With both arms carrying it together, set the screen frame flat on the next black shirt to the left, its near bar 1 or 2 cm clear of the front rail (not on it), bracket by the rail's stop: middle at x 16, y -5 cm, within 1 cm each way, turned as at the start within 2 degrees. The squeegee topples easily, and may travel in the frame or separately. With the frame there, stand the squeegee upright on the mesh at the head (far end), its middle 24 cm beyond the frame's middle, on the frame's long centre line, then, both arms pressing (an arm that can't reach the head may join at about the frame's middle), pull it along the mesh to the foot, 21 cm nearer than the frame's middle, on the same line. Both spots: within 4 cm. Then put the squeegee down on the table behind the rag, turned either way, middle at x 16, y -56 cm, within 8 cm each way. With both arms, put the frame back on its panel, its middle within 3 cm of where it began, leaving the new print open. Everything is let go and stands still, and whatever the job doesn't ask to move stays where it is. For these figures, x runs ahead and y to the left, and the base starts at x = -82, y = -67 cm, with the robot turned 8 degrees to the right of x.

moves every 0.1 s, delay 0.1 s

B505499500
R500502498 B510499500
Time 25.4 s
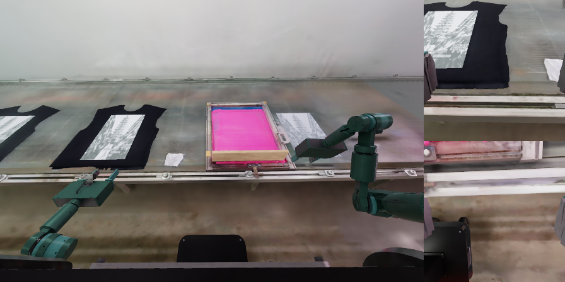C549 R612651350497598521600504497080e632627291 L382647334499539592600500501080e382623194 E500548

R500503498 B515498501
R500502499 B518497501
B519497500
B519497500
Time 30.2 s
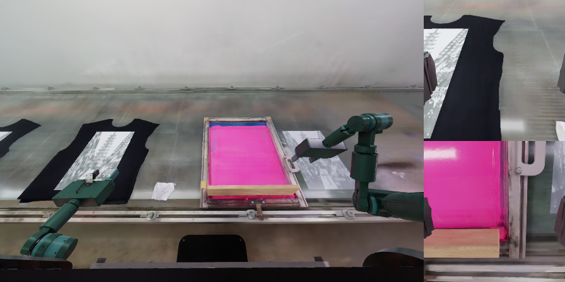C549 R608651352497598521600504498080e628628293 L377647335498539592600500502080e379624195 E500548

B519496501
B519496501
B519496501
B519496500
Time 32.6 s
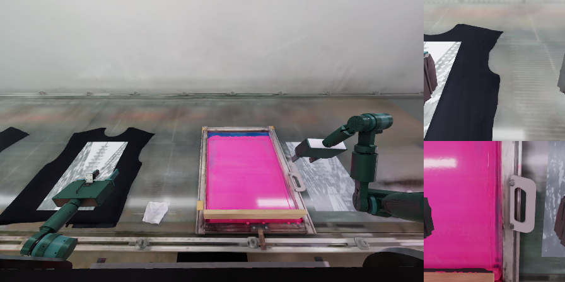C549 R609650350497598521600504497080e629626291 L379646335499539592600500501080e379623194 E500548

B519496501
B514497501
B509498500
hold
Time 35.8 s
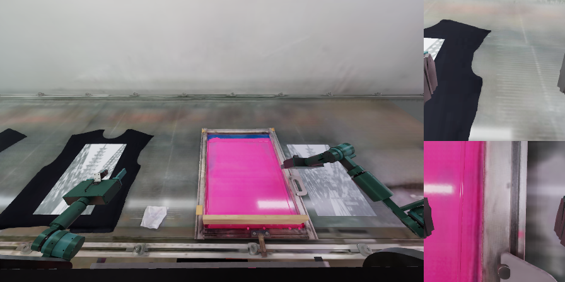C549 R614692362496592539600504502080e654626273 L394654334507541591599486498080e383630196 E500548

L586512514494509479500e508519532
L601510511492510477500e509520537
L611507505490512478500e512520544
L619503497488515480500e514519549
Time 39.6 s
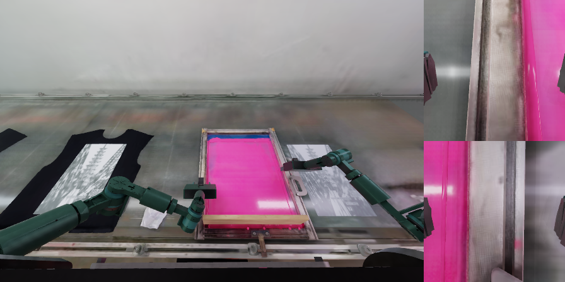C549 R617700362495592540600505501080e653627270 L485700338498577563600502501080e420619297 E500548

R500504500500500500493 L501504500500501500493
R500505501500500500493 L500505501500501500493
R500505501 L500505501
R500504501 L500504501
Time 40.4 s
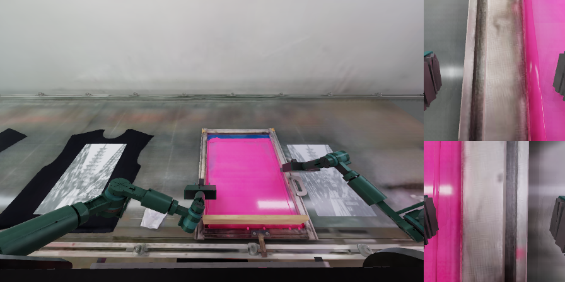C549 R616704362495592540600505501074e652628270 L485703338498577563600502500074e421620296 E500548

R500502501 L500502501
R500502501500500500493 L500502500500500500492
R500502500500500500493 L500503500500500500492
R500502500 L500503500
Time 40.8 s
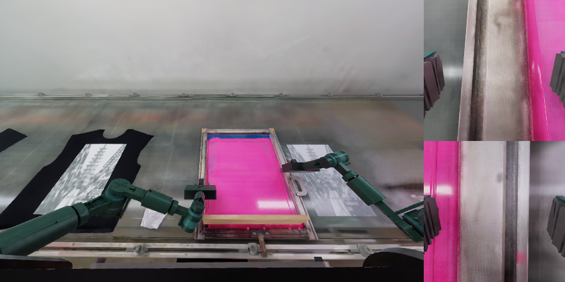C549 R617704363495592540600505501069e651629270 L485704339498577563600502500069e421620296 E500548

R500503501 L501502500
R499503500 L501502500
R499502500 L500502500
R500502501 L500502501
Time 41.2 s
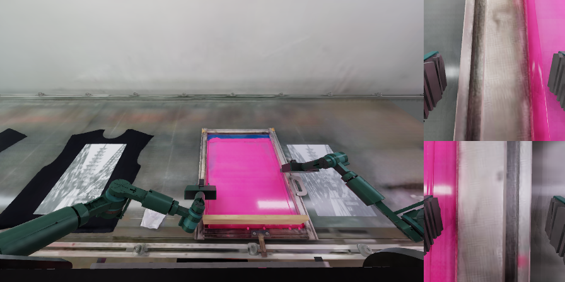C549 R616706363495592540600505501067e651629270 L485705339498577563600502500067e421621295 E500548

R500502501 L500502501
L500502500
R500500500500500500460 L500501499500500500460
R500500500500500500460 L501500499500500500460
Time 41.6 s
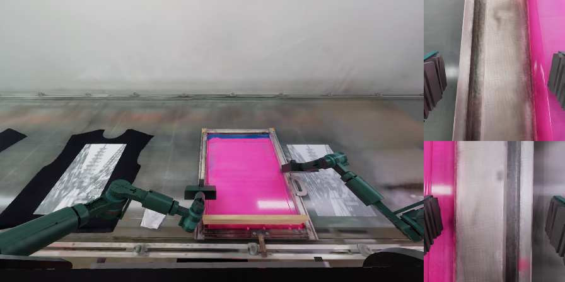C549 R617706363495592540600505501058e650629270 L485706339498577563600502500058e422621295 E500548

R500500500500500500460 L501499500500500500460
R500500500500500500460 L500500500500500500460
R500500500500500500460 L501500500500500500460
R500500500500500500460 L501500500500500500460
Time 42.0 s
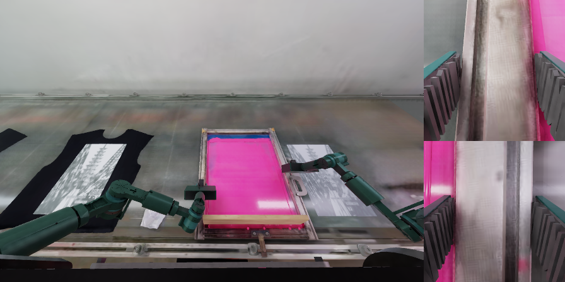C549 R617706363495592540600505501045e650629270 L484706339497577563600503501045e422621295 E500548

R500500500500500500460 L501500500500500500460
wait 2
R500498501 L501498500
R500496502 L501497502
R500492503 L500492503
R500488503 L500488503
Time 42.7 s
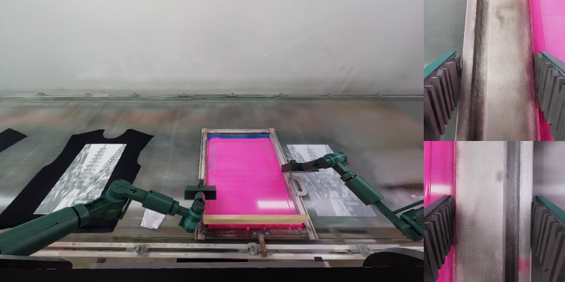C549 R617706362496592538600504501045e651628271 L484705338497578562600502501045e421620296 E500548

R500482505 L499482506
R500477507 L498477509
R495478507502501500490 L495478513502502500490
R492480506502502500490 L491480516
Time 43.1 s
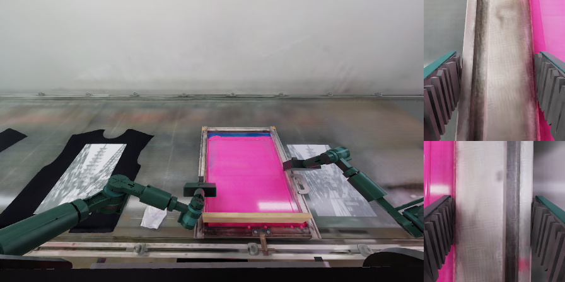C549 R616700363496593538600504500045e652627273 L484699340498578562600502500045e419618299 E500548

R491482504501502500490 L489482517501503501490
R490482503500502500490 L487483517501503501490
R489482501500503500490 L487482516501503500490
R488483500501503500490 L486483516500504500490
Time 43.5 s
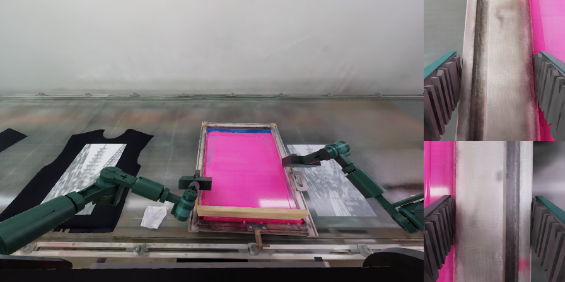C549 R613692364498592538600503496045e650627275 L480692346501578563600502496045e412615305 E500548

R489486501501503501490 L488485514501503501490
R492490501 L491489512501502501490
R495492502 L493493508
R497495501501501500490 L496494506
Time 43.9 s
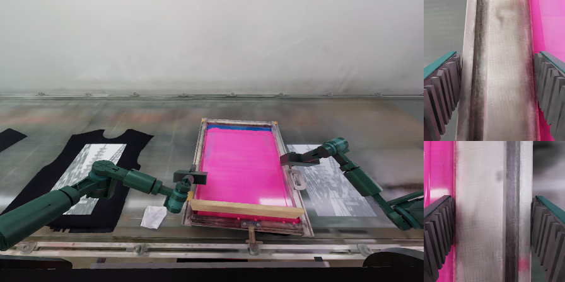C549 R609688364499592538600504492045e648628277 L475686351503578562600502492045e405612309 E500548

R498496501 L498497503
R499497502 L499498502
R499498502 L500498501
R499498502 L500498502
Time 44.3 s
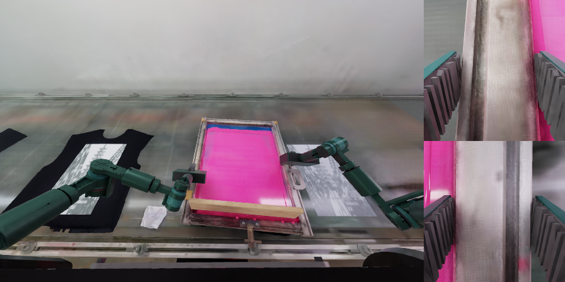C549 R608687364500592539600504492045e647628278 L475686351503578563600502492045e403612310 E500548

R499498501 L500499502
R500499501
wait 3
B501504504
B502509507
B502514510
B502518511
B502519512
B502519512
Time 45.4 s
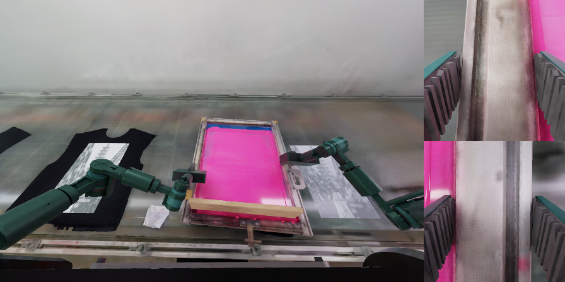C549 R608682365500592539600504492045e647624278 L474682352503578563600502492045e404607311 E500548

B503519512
B503519512
B503519512
B503519512
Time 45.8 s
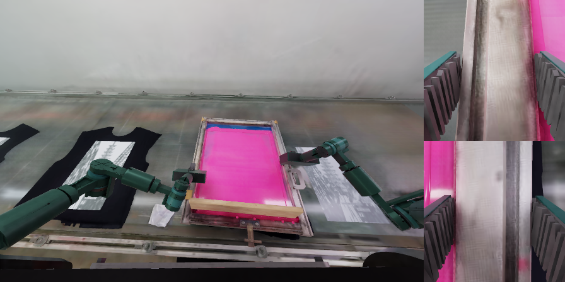C549 R606682366499592539600504493045e646623279 L472681352503578563600502493045e402607310 E500548

B502519513
B502519512
B502519512
B503519512
